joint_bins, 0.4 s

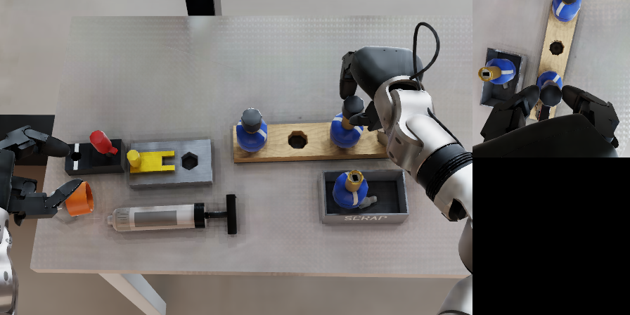R joints -65 -45 74 28 9 25 2, 400 -138 121, -6 26 -96, 97 25 1, 28, tips -12 65 128, -12 101 126, -47 42 59. L joints 4 41 19 -29 -10 50 -13, 281 232 186, 37 -79 -49, 91 42 -1, 37, tips 8 61 125, 9 106 132, 45 42 56. Camera 8 -4 865, 39 4 -92, 2 -100 -3

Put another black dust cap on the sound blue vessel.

129 129 128 128 128 128 127 36 128 128 128 128 128 128 128 128 128 128 128 128 128 128 128 128 112 128 128 128 128 128 128 128 128 128
